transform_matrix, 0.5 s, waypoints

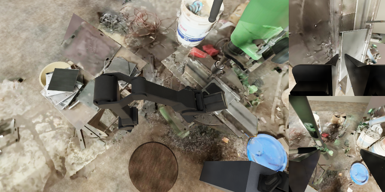R 351 -307 272, 76 2 -65, 1 -100 -2, 86. L 211 28 73, 57 -33 -75, 67 -35 66, 10. Camera -117 167 738, 34 16 -93, 41 -91 -1
right matrix: 0.653 0.005 0.757 0.351 -0.012 -1.000 0.017 -0.307 0.757 -0.020 -0.653 0.272; gripper: 0.086
left matrix: 0.478 0.667 0.572 0.211 0.878 -0.348 -0.328 0.028 -0.019 0.659 -0.752 0.073; gripper: 0.010

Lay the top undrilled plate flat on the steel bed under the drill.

right matrix: 0.652 0.006 0.758 0.351 -0.011 -1.000 0.018 -0.306 0.758 -0.020 -0.652 0.272
left matrix: 0.478 0.667 0.572 0.212 0.878 -0.349 -0.328 0.027 -0.019 0.659 -0.752 0.075; gripper: 0.024
